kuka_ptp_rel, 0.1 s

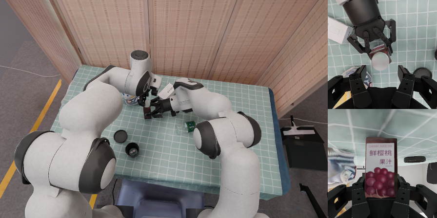R joints 8 47 7 -98 78 112 -7, 584 99 74, -14 93 -33, -99 -15 0, 47. L joints -9 14 -5 -113 2 127 42, 581 106 201, 0 0 -100, -98 20 0, 58. Camera 63 7 1041, 48 -1 -88, 3 -100 2

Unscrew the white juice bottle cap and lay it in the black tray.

R: GRIP(7.2)
L: PTP_REL {A1 -0.24, A2 0.81, A3 0.02, A4 0.07, A5 0.10, A6 0.71, A7 -0.28}
L: GRIP(57.6)
